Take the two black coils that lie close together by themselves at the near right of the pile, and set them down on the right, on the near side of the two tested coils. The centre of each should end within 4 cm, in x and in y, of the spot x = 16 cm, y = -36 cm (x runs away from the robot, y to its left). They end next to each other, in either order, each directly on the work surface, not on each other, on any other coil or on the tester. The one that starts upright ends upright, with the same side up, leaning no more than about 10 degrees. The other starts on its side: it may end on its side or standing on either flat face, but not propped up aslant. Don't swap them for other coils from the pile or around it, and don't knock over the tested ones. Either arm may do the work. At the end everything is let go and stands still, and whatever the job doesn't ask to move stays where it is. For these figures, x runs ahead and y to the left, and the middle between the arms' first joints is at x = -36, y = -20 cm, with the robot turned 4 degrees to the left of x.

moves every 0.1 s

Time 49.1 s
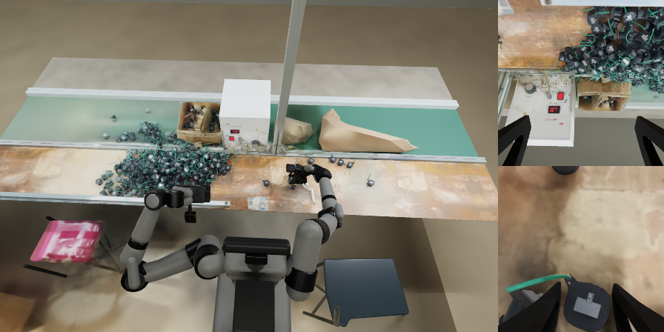C559 R555831425441581501501500600044e581755341 L446748368503582556400501504089e402745285

hold
R502498502
hold
hold
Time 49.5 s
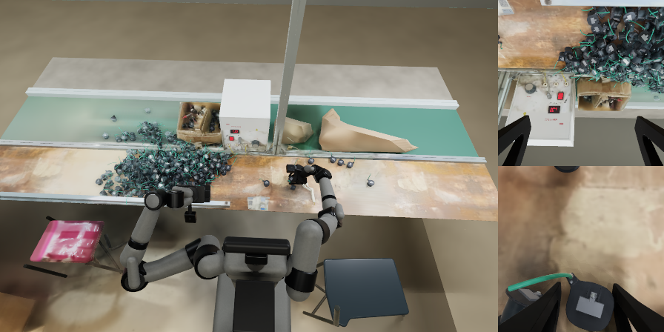C559 R556831425441581501501499600044e581755341 L446748368503582556400501504089e402745285

hold
hold
hold
R500497499
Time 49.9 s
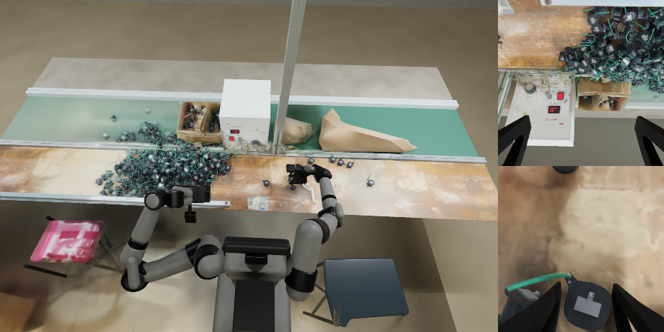C559 R556830425441581501501499600044e582754341 L446748368503582556400501504089e402745285

R500493500
R501487501
R501484501
R502483501
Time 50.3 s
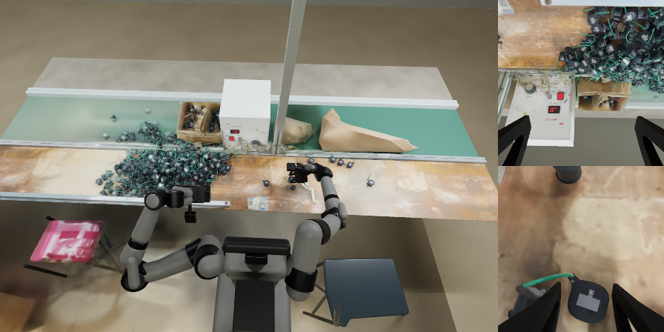C559 R556826425441581502501499600044e585753339 L446748368503582556400501504089e402745285

R503485501
R504486500
R505486499
R506486499
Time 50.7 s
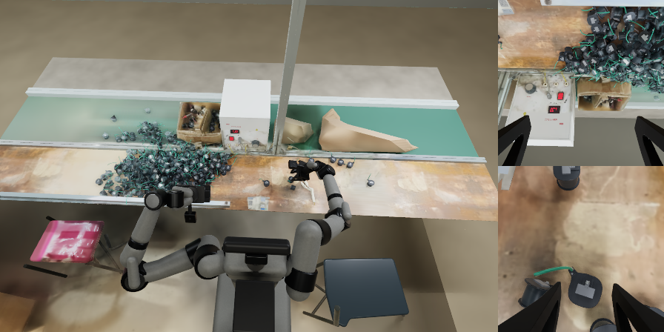C559 R558820425441581502501498600044e588751338 L446748368503582556400501504089e402745285

R507485500
R506485500
R504487499
R505488499
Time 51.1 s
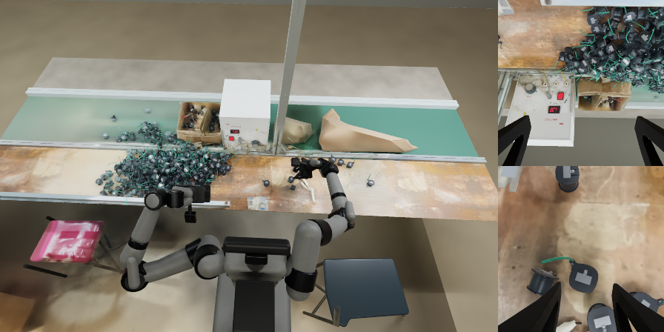C559 R560815425441581502501498600044e590748337 L446748368503582556400501504089e402745285

R507489499
R509488500
R508486500
R505489501
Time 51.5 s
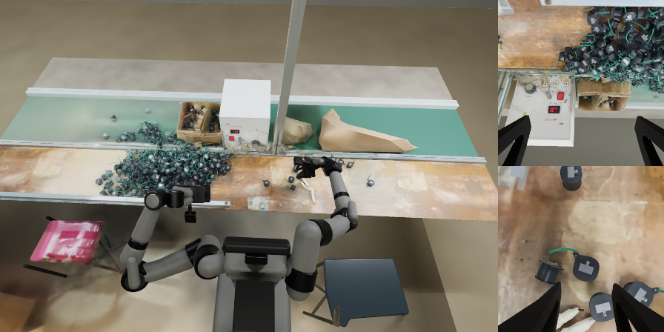C559 R563811425441581502501499600044e592746336 L446748368503582556400501504089e402745285

R504490501e502490502
R504492500e502490502
R505494500
R504497501
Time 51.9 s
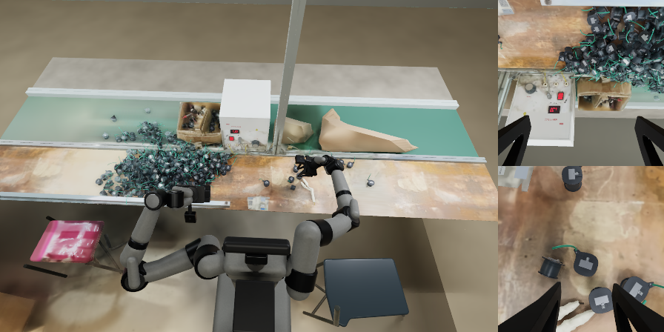C559 R565809425441581501501499600044e593743336 L446748368503582556400501504089e402745285

hold
hold
hold
hold
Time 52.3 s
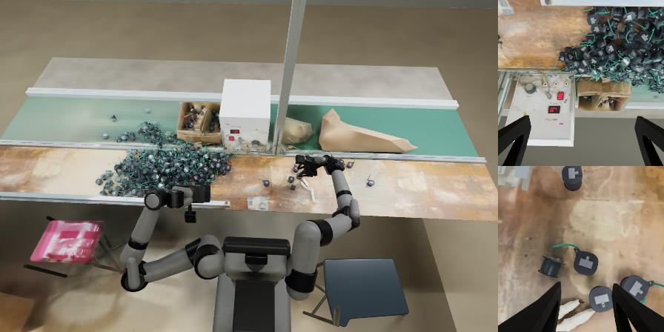C559 R565809425441581501501499600044e593743336 L446748368503582556400501504089e402745285

hold
hold
hold
hold
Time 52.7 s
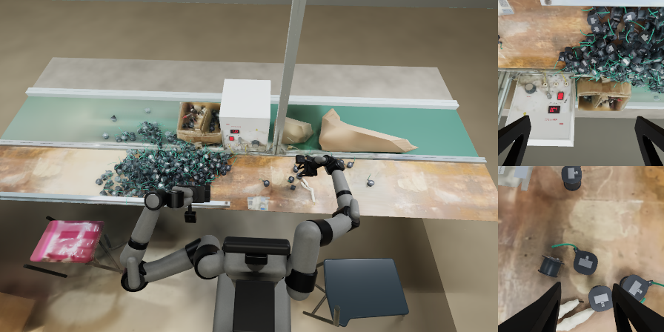C559 R565808425441581501501499600044e593743336 L446748368503582556400501504089e402745285

hold
hold
hold
hold
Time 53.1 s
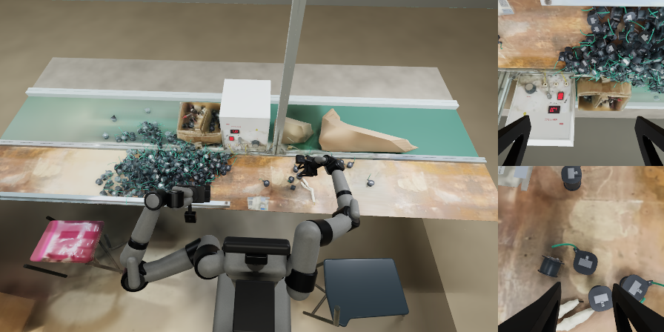C559 R565808425441581501501499600044e593743336 L446748368503582556400501504089e402745285

done
